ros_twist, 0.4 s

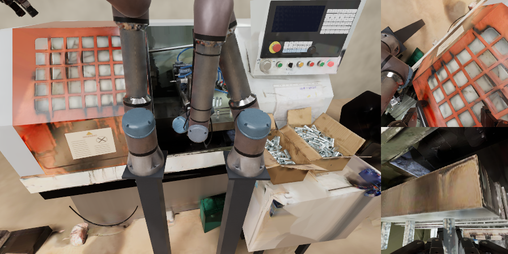R 386 -48 187, 86 -38 -34, 41 91 0, 18. L 121 545 713, 41 -26 -87, 53 85 0, 88. Camera -564 13 732, 84 1 -55, 1 -100 0

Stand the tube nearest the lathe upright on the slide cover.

right_twist: {linear: {x: -0.021, y: 0.008, z: 0.028}, angular: {x: 0.05, y: 0.12, z: 0.01}}
right_gripper: {position: 0.044}
left_twist: {linear: {x: 0.000, y: 0.000, z: 0.000}, angular: {x: 0.00, y: 0.00, z: 0.00}}
left_gripper: {position: 0.088}
